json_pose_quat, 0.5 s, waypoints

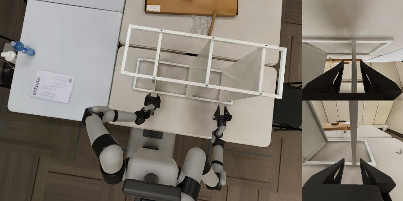R 359 -430 87, 98 3 -21, 3 -100 -2, 43. L 369 46 103, 70 -1 -71, 0 100 -1, 44. Camera 227 38 1309, 8 2 -100, 15 -99 0
{"right": {"position": [0.359, -0.430, 0.087], "rotation": [0.015, -0.776, -0.006, -0.630], "gripper": 0.043}, "left": {"position": [0.369, 0.046, 0.103], "rotation": [0.380, -0.002, 0.925, -0.006], "gripper": 0.044}}

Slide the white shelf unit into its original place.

{"right": {"position": [0.346, -0.433, 0.090], "rotation": [0.009, -0.778, -0.006, -0.628], "gripper": 0.044}, "left": {"position": [0.363, 0.051, 0.113], "rotation": [0.384, -0.001, 0.924, 0.000], "gripper": 0.045}}
